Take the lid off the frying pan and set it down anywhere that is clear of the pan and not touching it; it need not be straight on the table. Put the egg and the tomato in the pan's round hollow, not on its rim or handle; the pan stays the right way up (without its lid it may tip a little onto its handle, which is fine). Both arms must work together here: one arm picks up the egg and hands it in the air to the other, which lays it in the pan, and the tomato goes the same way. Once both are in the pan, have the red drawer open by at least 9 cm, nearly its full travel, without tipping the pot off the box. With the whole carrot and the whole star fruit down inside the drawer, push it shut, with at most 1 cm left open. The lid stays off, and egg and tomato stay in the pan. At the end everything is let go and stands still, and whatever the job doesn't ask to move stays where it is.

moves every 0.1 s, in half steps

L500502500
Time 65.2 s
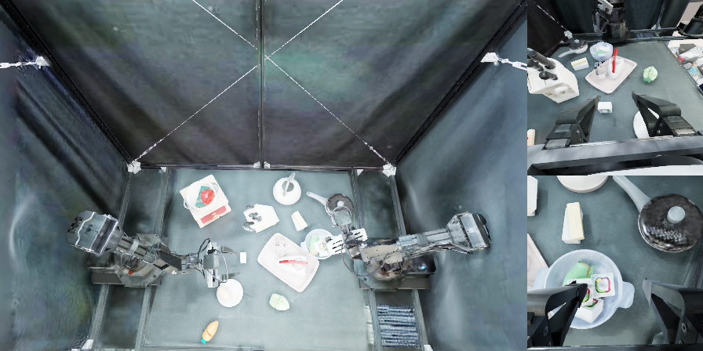C564 R568785327480584551406499465061 L479784302592539510509505401061

L500508498501502506500
L499516496502504512500
L501520494502508518500
L503522493502510522500
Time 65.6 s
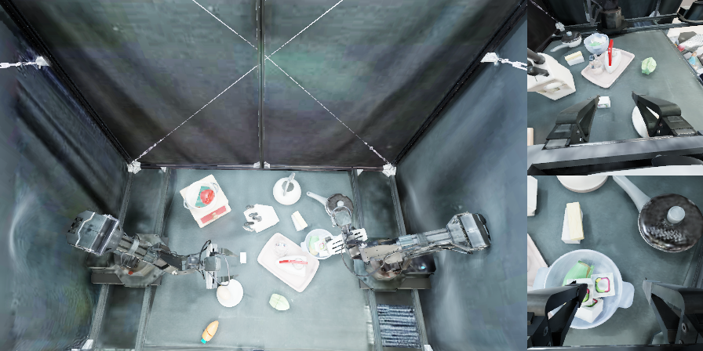C564 R568785327480584551406499465061 L478789300588548507503508400061

L505518495503512524500
L502518491502514528500
L498516490500518531500
L497510486500522531500
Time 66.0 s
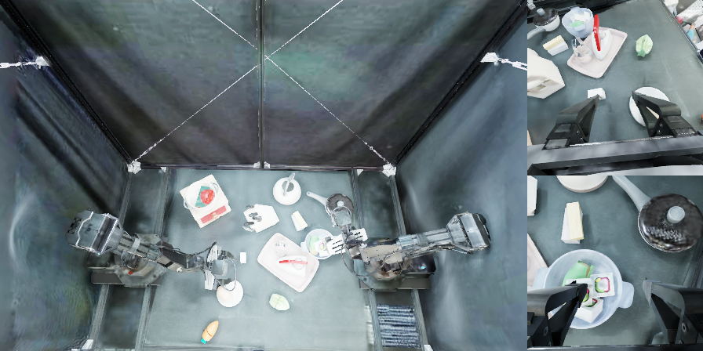C564 R568785327480584551406500465061 L475795298576565499489511401061

L493506483498524531500
L488500480496528529500
L483494477494530530500
L481486477493532528500
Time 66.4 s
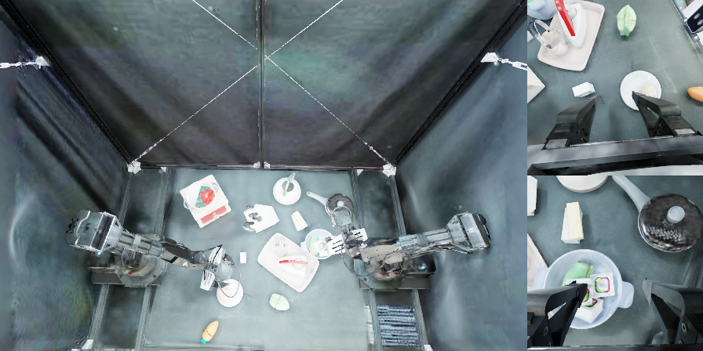C564 R568785327480584551406500465061 L471799293558580485468506406061

L479478476491532524500
L477472476490532522500
L477468478487532519500
L478464482487530517500
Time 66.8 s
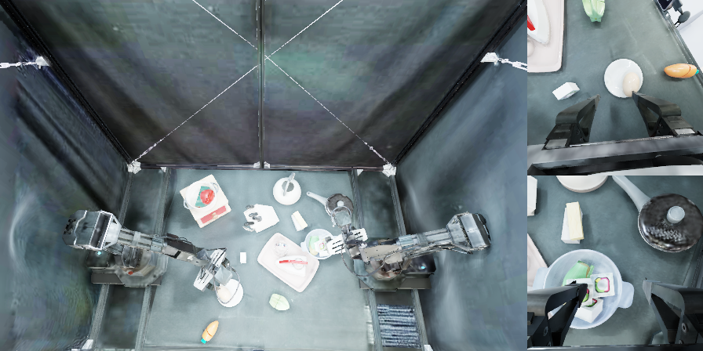C564 R568785327480584551406500465061 L464798288539587471447495415061

L481462485488528513500
L485458487487524509500
L489462488489520506500
L495464493491514504500
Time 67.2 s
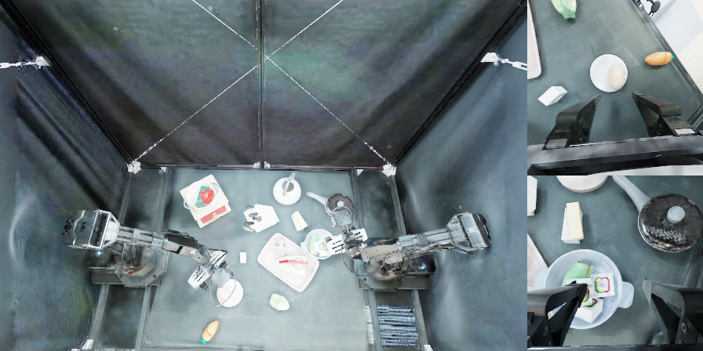C564 R568785327480584551406500465061 L458795285525588461435485425061

L504470497494506499500
L508476500
L513480502
L515480503497498495500
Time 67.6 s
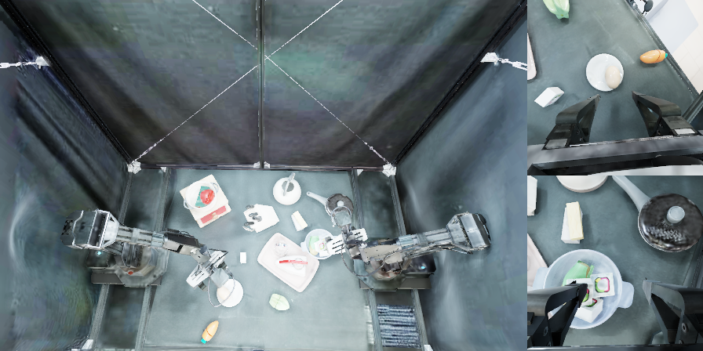C564 R568785327480584551406500465061 L458794284523588459434483427061

L515482503497498495500
L513486502
L507492503
L504494501
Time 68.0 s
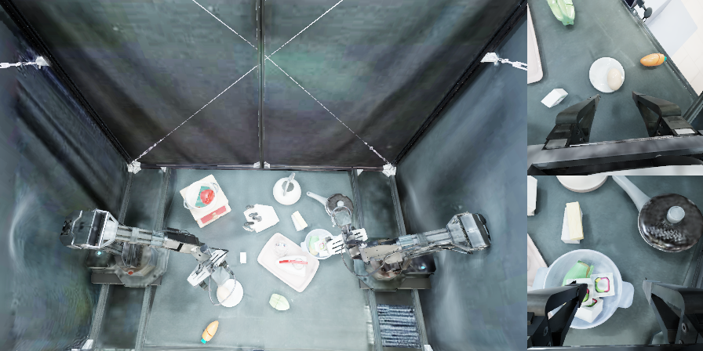C564 R568785327481584551406500465061 L459792285525587458434484427061

L502496502
L500498500
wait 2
R500500502498504500500
R504502507495516503500
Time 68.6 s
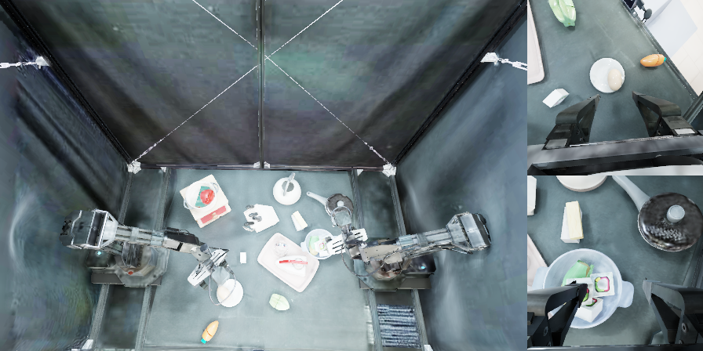C564 R568786327481584551406499466061 L459792285525587458434484427061

R505502515489534506500
R507502523485552509500
R506502529480568512500
R507500535476582515500
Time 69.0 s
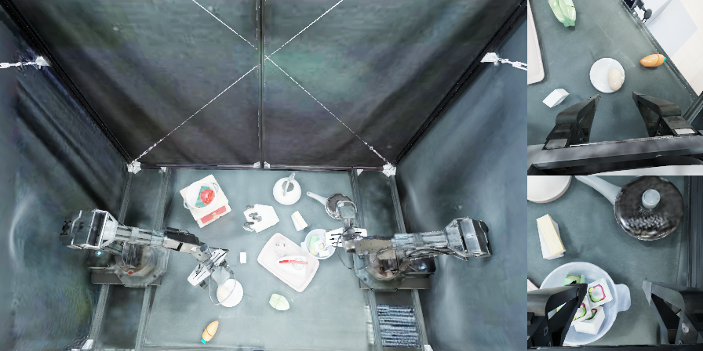C564 R571787331494588547400494500061 L459792285525587458434484427061

R509502543475596517500
R510502549475606519500
R509502553476612523500
R509502557476614525500
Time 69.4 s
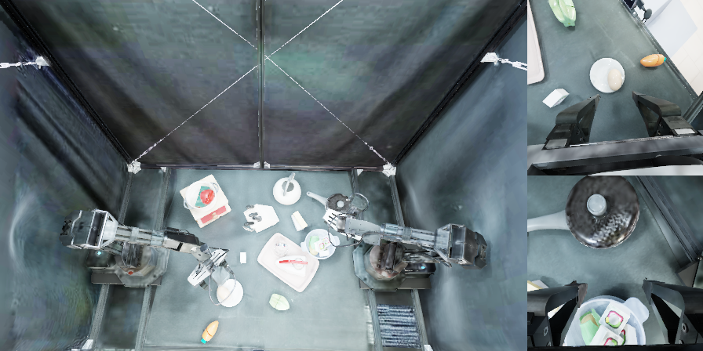C564 R574789339511594531423488562061 L459792285525587458434484427061

R511502563478616525500
R514500569480616524500
R516498572482612524500
R518498572486606523500
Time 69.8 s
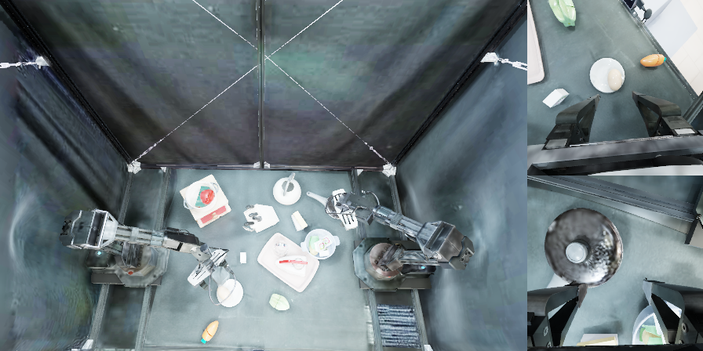C564 R577791351513599510484492598061 L459792285525587458434484427061

R520498569488598523500
R521496563490586520500
R520494557493572518500
R517492546496554513500
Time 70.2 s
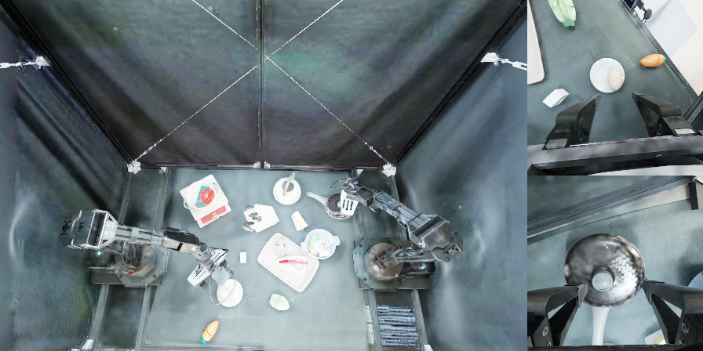C564 R582792361506600498535500594061 L459792285525587458434484427061

R508492531500534510500
R500490518501516506500
R496488511503508504500
R495490507
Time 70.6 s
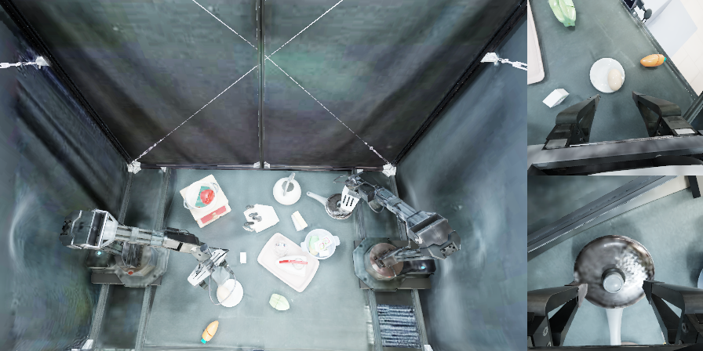C564 R583792363504600497544501590061 L459792285525587458434484427061

R495490507
R495490507
R497490507
R499492504
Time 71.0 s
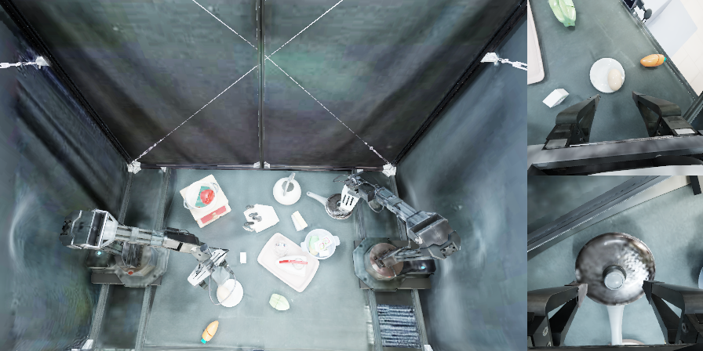C564 R583791364503600497545501589061 L459792285525587458434484427061

R500494502
hold
hold
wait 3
R498510502500500500493 L503512493
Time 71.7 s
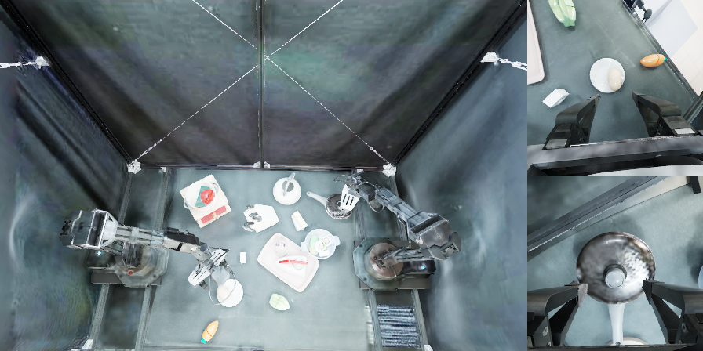C564 R583791364503600498545501589060 L459792285526587458434484427061

R496520501500500500493 L508522488500504500500
R496526501 L507530484
R500526498498498500495 L504534479
R499524494496498499495 L506534478500504502500
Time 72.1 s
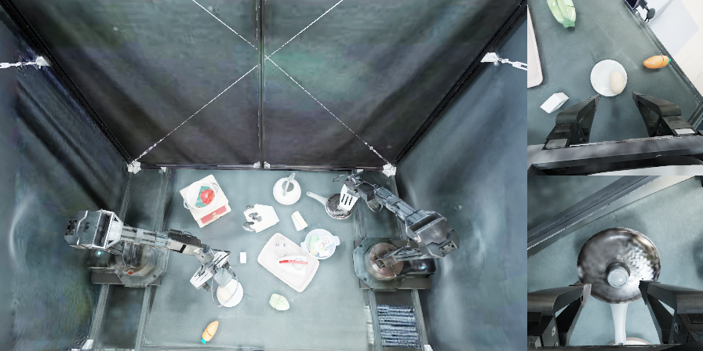C564 R582793365502600499546500589052 L461795284526587458433485427061

R500522492 L504536477
R500522492 L502536477501506504500
R500522492 L504536477
R500522492 L504532481
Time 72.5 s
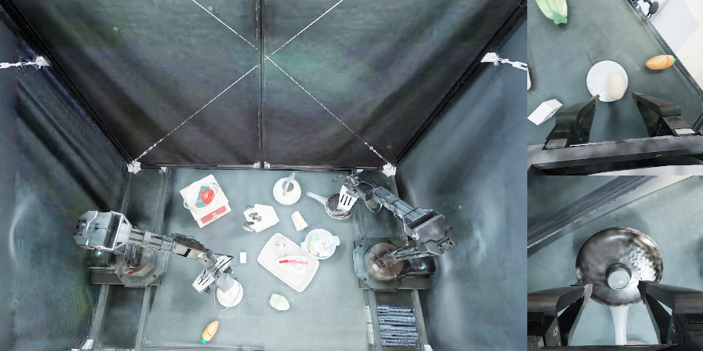C564 R581795365502600499546500589050 L462801281525587458432484428061

R500518492 L506530480
R502518489 L506532480
R502516491 L506534476
R502514489 L502528481
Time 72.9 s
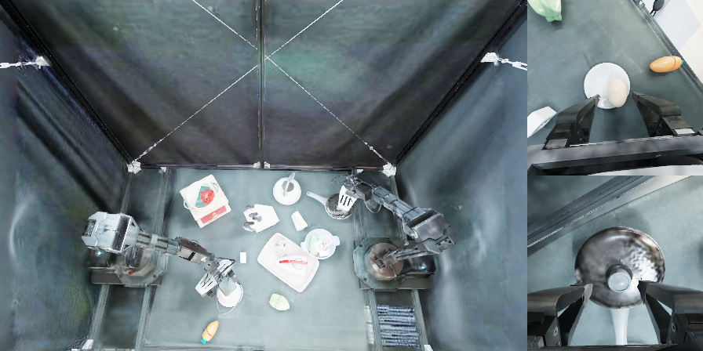C564 R581796366502600499546500589050 L464805278524587457432484428061

R502512489 L501520484
R502512489 L500516488
R502510489 L498512490
R502510491 L498506492
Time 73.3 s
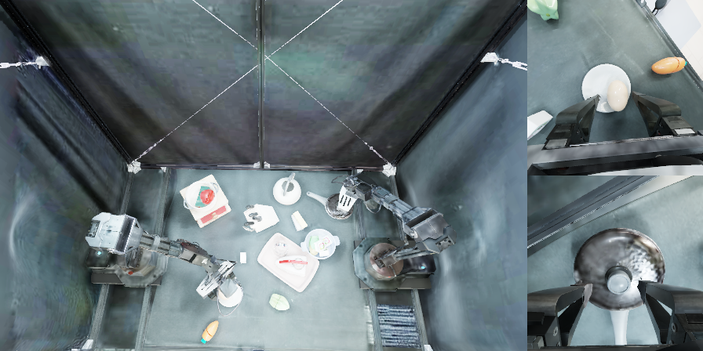C564 R582797365503600498546501589050 L464807277525587457432484428061

R500508492 L496506493
R499506496 L495506493
L496504493
L497504495
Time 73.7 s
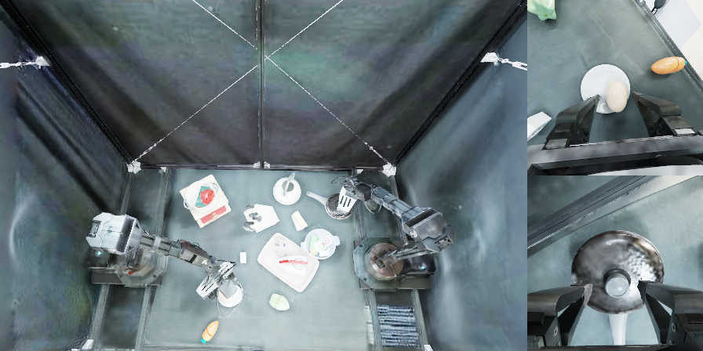C564 R582798365503600497546501589050 L464807277524587457432484429061

R498500498500500500460 L497504496500502500461
R500500498500500500460 L498502498500502500461
R500498500502500502473 L498500498500500500475
R500498500500500500484 L500500500500500500484
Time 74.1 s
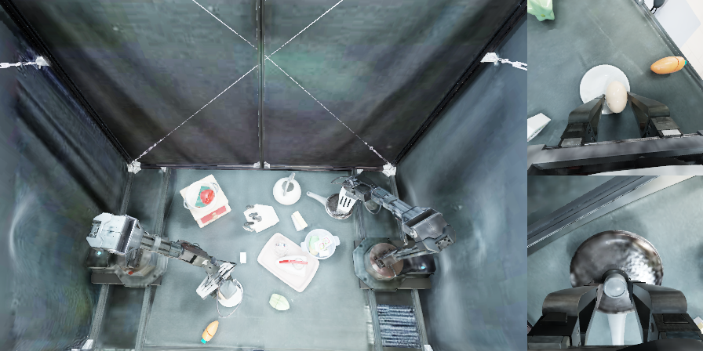C564 R582798364503600497546501589026 L464808277524587457431484429039

R500498502500500500484 L500500500500500500484
R500500500500500500484 L500500500500500500484
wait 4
R500486500 L500488500
R500470500 L498478500
R500436502 L500446500
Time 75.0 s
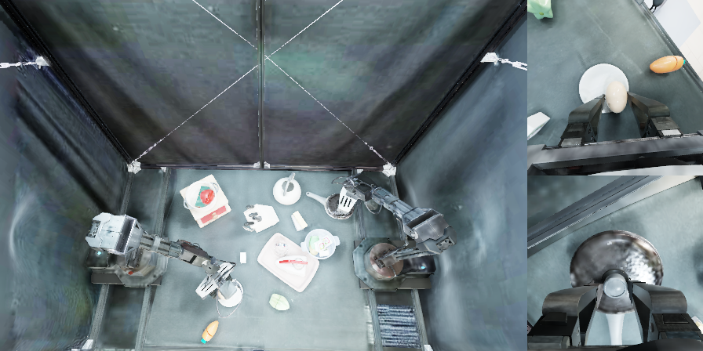C564 R582795364503600496546502589026 L463806277523588458432483429039

R497410507 L504420501
R499416506 L506424501
R499434506 L506438501
R499462506 L507464503
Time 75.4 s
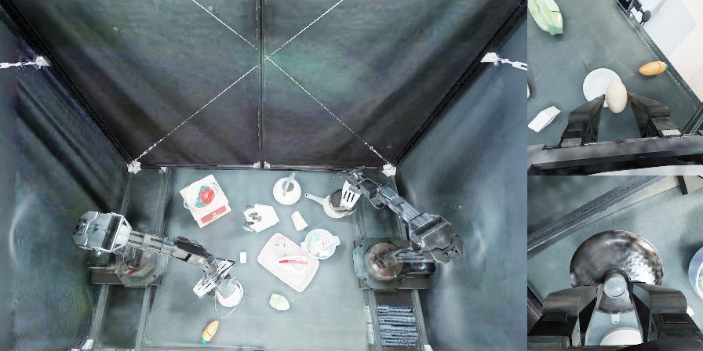C564 R582784364503600496545502589026 L463796276522588457431483429039

R499480506 L507478503
R499490506 L507486503
R499490506 L506486501
R499490506 L506486501
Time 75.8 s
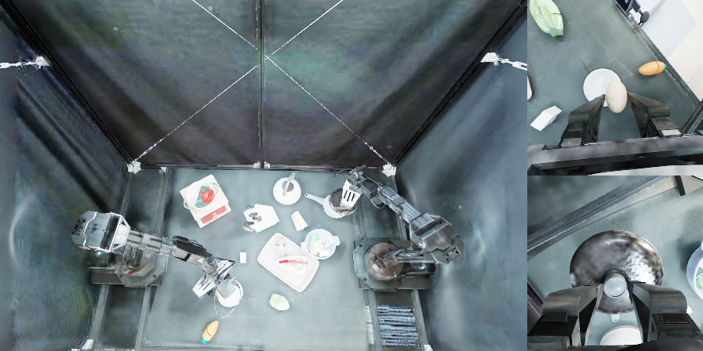C564 R582783364503600496545502589026 L463795276522588457431483430039

R500490508 L507486503
R501494504 L506490501
R501496504 L502496502
hold
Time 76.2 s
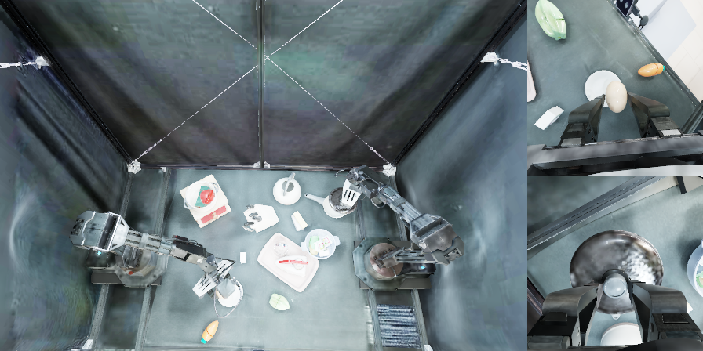C564 R581782364503600497545501589026 L464794276523587457431484430039

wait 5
R495502497500498500490
R485500487500492500490
R472502471500484500490
R456504452500476500490
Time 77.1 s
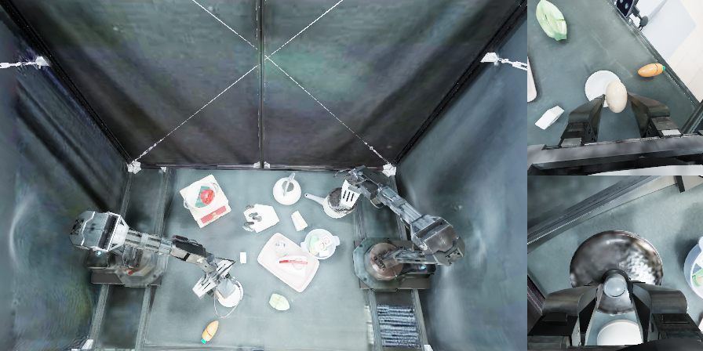C564 R579781363502600498541501591026 L464794276524587457431484430039

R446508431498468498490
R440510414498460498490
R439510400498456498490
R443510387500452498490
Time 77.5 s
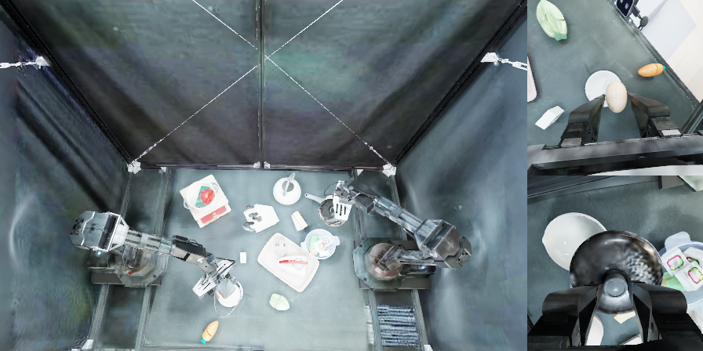C564 R568781349502600499519500598026 L464794276524587457431484430039

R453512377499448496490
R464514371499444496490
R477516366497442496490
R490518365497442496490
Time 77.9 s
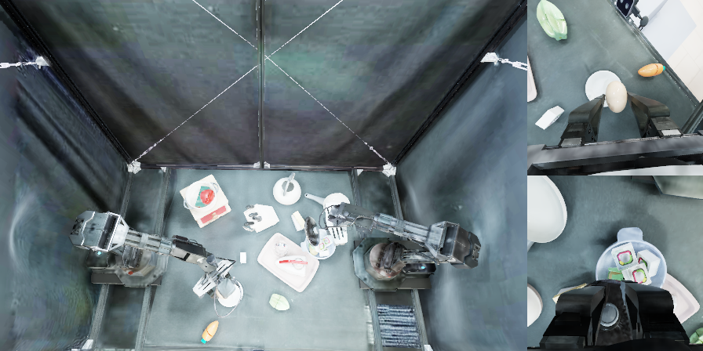C564 R561781327502600500485500599009 L464794276524587457431484430039

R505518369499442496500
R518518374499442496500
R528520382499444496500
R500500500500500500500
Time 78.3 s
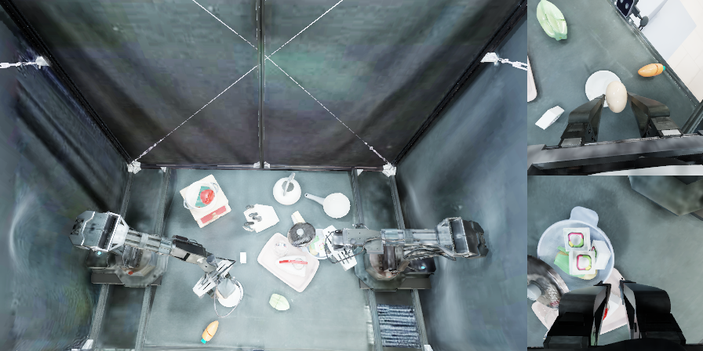C564 R561782307501600501455500589008 L464794276524587457431484430039

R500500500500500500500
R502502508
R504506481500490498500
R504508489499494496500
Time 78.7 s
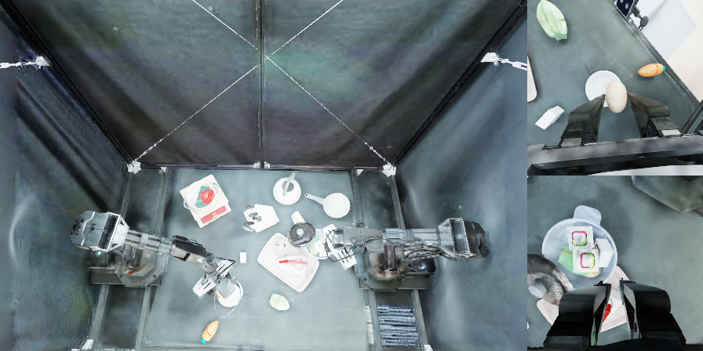C564 R561781309500600501457499590008 L464794276524587457431484430039

R505510495
R507510495
R500510500499502494540
R493510507498506490540
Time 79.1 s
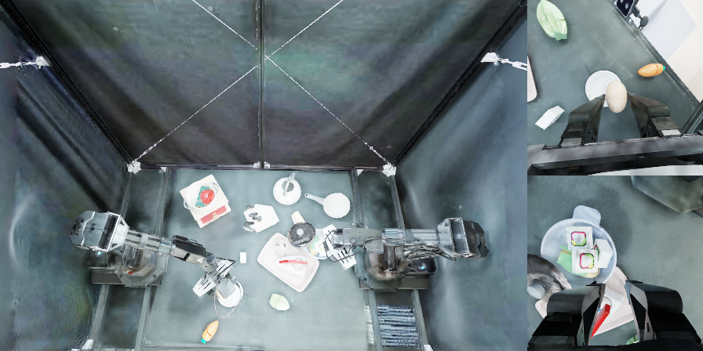C564 R561782309502600501457500590031 L464794276524587457431484430039

R485506517498510488540
R478502523498514488521
R475500527498516488508
R474500525498518488500
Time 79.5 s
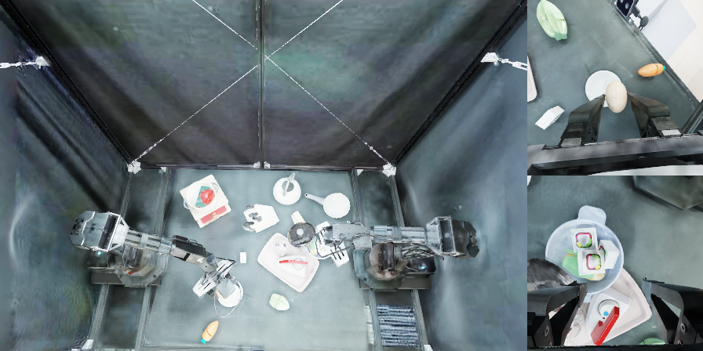C564 R558783312509600499463504593060 L464794276524587457431484430039

R475500527498518488500
R474500525498518490500
R474500525496518489500
R475500527496518489500
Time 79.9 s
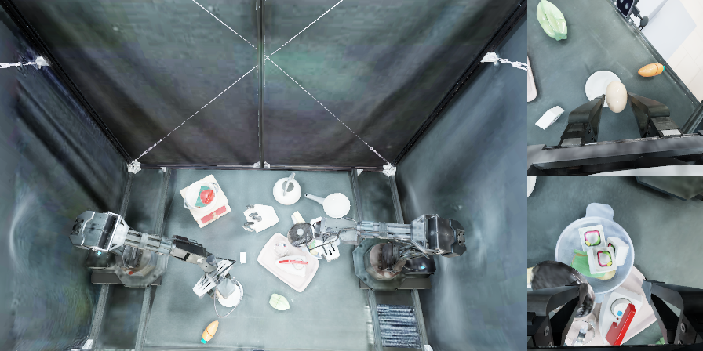C564 R553783316516599496472509596060 L464794276524587457431484430039

R482500522498514492500
R482498522498514492500
R478498523498514490500
R477498527498518488500
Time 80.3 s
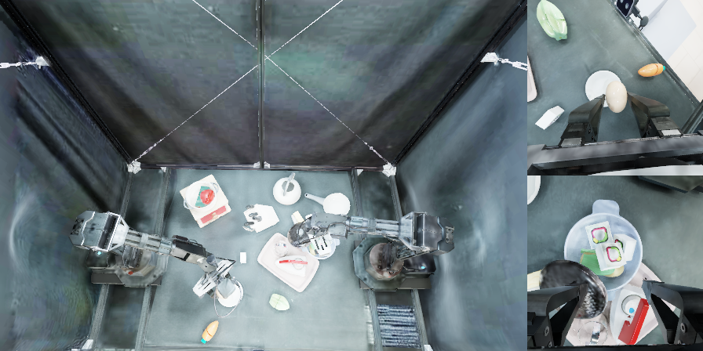C564 R550784319522597493480511597060 L464794276524587457431484430039

R477498527498518490500
R482498522498514492500
R482498522498514492500
R480498522498516490500
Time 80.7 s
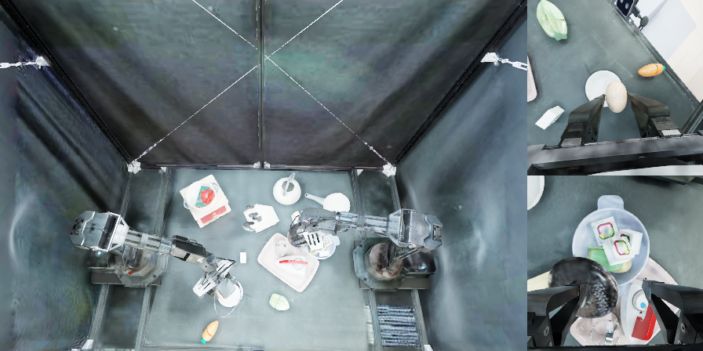C564 R546784323527596490488513598060 L464794276524587457431484430039

R476498525498516490500
R475496527498516490500
R482496522498514492500
R484498522498516492500
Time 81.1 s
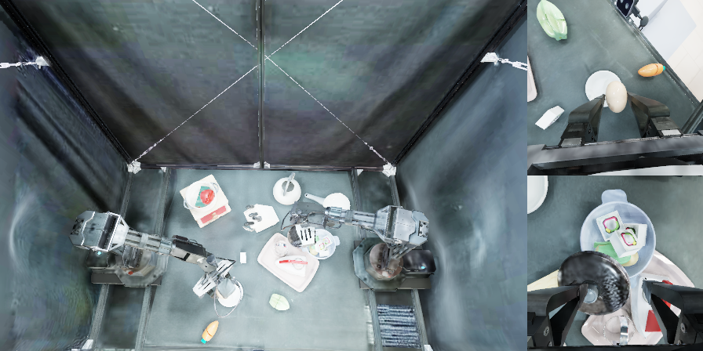C564 R543785326532594487496515599060 L464794276524587457431484430039

R482498522498516492500
R482498522498516490500
R482496522498514492500
R484496522498514492500
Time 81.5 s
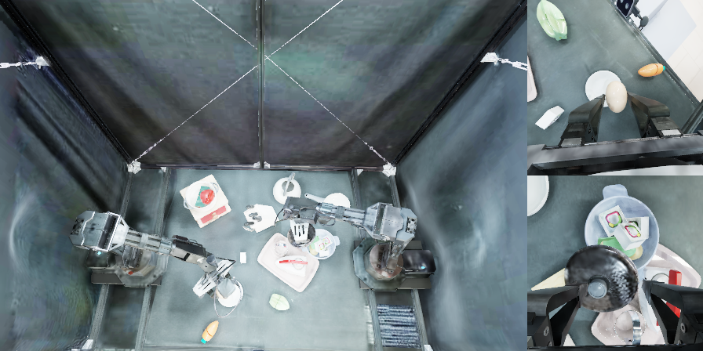C564 R539785329536592483505516599060 L464794276524587457431484430039

R489494516499512496500
R493500514499510496500
R492502512499510496500
R494504511499510494500
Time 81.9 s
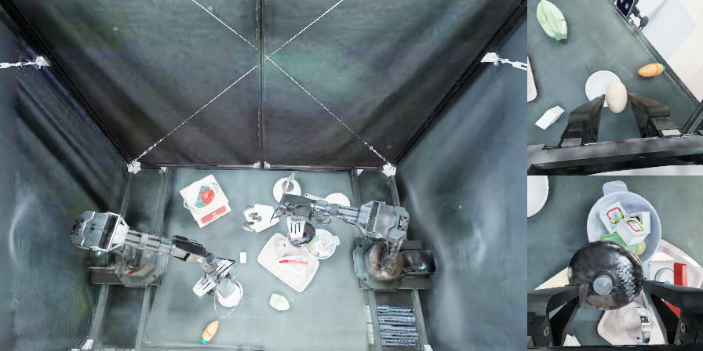C564 R538787331539590480510517598060 L464794276524587457431484430039

R496504511499510496500
R496502511499510496500
R496502511502510498500
R494500511502508498500
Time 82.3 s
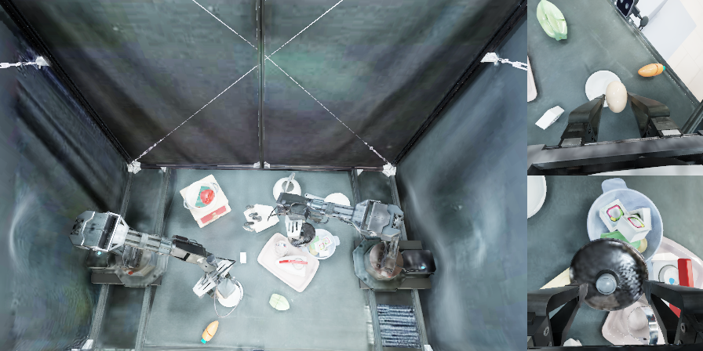C564 R537789332541589478514517597060 L464794276524587457431484430039

R496500511500508498500
R496502511499508496500
R498500511500508498500
R498498509500508498500
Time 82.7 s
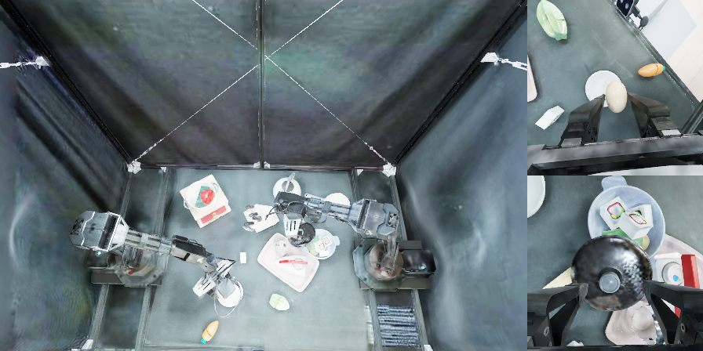C564 R536790333543587477517518597060 L464794276524587457431484430039

R499500506500508498500
R500502508502508498500
R499502506502508498500
R500502508500508500500
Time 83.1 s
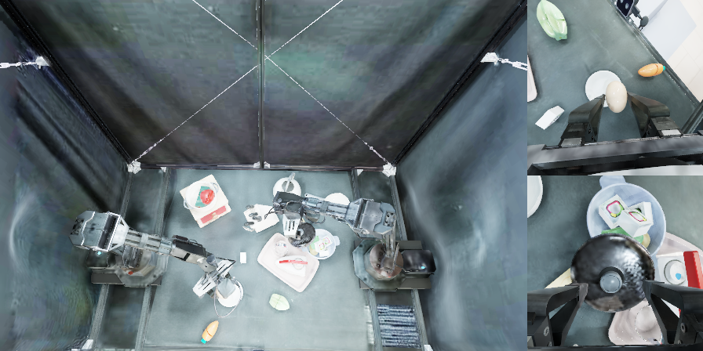C564 R536792333544586475520518596060 L464794276524587457431484430039

R499498506500506500500
R499496506
R499494506
R499492506
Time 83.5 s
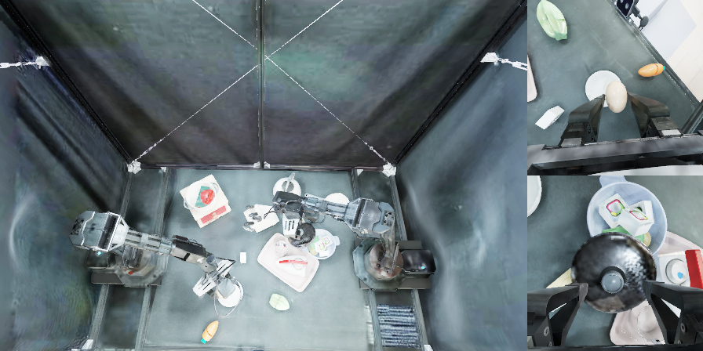C564 R536792333544586474521518596060 L464794276524587457431484430039

R499492504
R499492504
R500492502
R500496502
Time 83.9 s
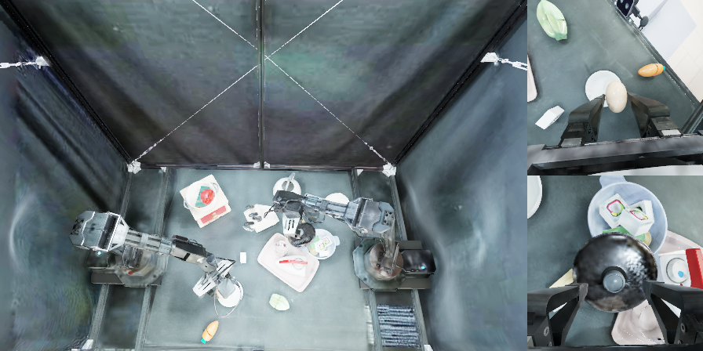C564 R536792334544586474522518596060 L464794276524587457431484430039

R500496500
R500496500
hold
hold
hold
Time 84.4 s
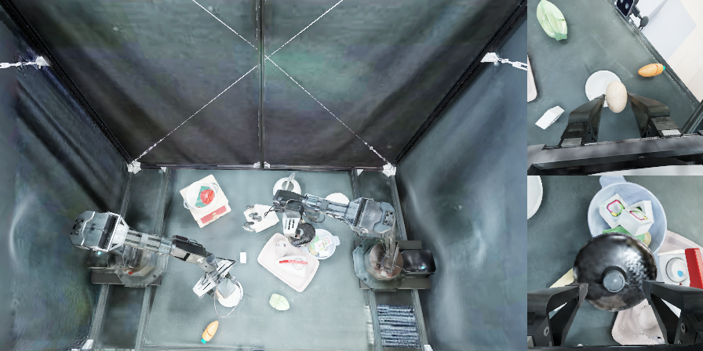C564 R536792334543586474522517596060 L464794276524587457431484430039

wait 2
R502510498503500505495
R505522497506500511495
R509528494508500511493
R511532494506500509500
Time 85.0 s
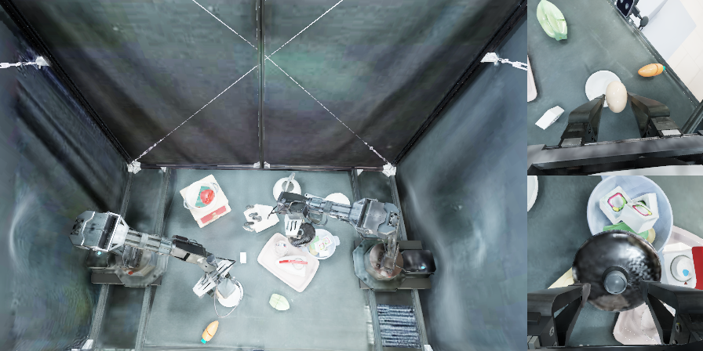C564 R537795334537590477522516596053 L464794276524587457431484429039

R509524492503500505500
R507518493
R505510495
R503506495
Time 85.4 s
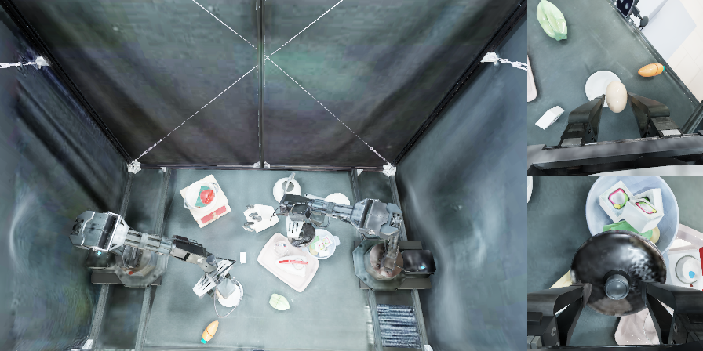C564 R538797334535591478522515596052 L464794276524587457431484429039

R503504495
R503506495
R501506496
R501504496
R501504496
R501504496
R501502496500498498460
R501502496500498498460
